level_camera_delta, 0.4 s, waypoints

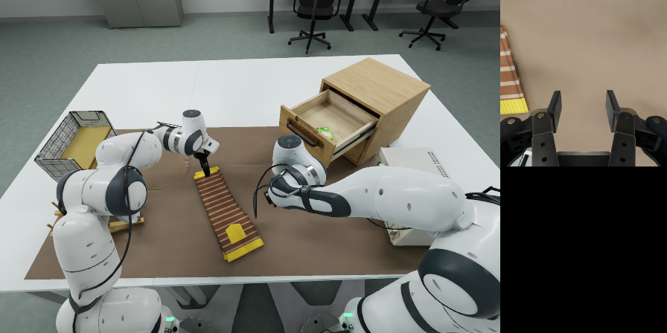R 104 837 506, 0 100 0, 93 0 37, 48. L -237 935 754, 0 100 -2, 36 -2 -93, 68. Camera 956, -1 77 64, 100 2 0

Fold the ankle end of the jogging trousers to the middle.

R500500500500500500501 L505510507502500499501
